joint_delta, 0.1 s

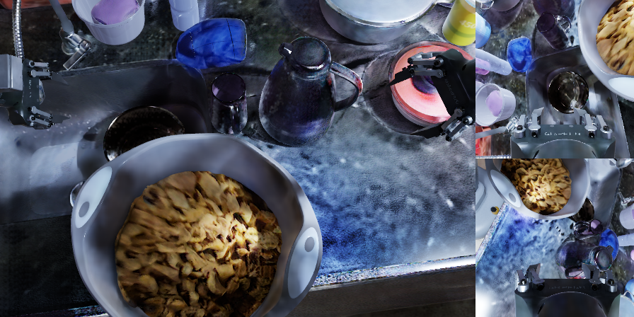R joints -150 -8 130 114 19 -7 -81, 404 -282 522, 25 37 -90, 86 34 38, 71. L joints 119 36 -67 -101 -42 15 40, 539 207 422, 33 -34 -88, -92 10 -38, 52. Camera 81 -11 1168, 40 -5 -92, -13 -99 0

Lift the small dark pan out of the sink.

R514424502479471532462496 L526588490555515478537494
